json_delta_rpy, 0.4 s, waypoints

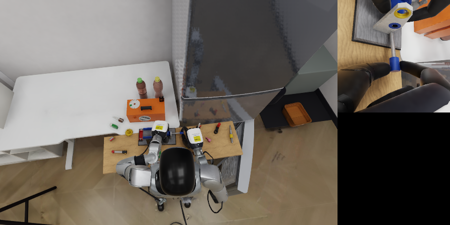R 303 -66 44, 51 54 -67, 78 3 62, 16, tips -19 108 183, -18 137 193, -18 101 111, -38 101 107, -57 105 101. L 299 27 50, 11 -38 -92, 99 -5 14, 28, tips 10 101 190, 12 144 195, 12 102 112, 31 108 109, 50 113 101. Camera -112 24 1120, 46 -1 -89, -3 -100 -1

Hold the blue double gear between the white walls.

{"right": {"position": {"x": -1.1, "y": -4.9, "z": 1.6}, "rotation": {"roll": 0.5, "pitch": -0.7, "yaw": 0.7}, "grip": 0.00, "thumb": {"thumb_x": 0.1, "thumb_y": -1.3, "thumb_z": 0.8}, "index": {"index_x": 0.0, "index_y": -0.1, "index_z": 0.0}, "ring": {"ring_x": 0.0, "ring_y": 0.0, "ring_z": 0.1}}, "left": {"position": {"x": -0.1, "y": -0.4, "z": 0.2}, "rotation": {"roll": -0.6, "pitch": 0.0, "yaw": -0.1}, "grip": 0.00, "thumb": {"thumb_x": 0.0, "thumb_y": -1.8, "thumb_z": 0.9}, "index": {"index_x": 0.0, "index_y": -1.5, "index_z": -0.6}}}
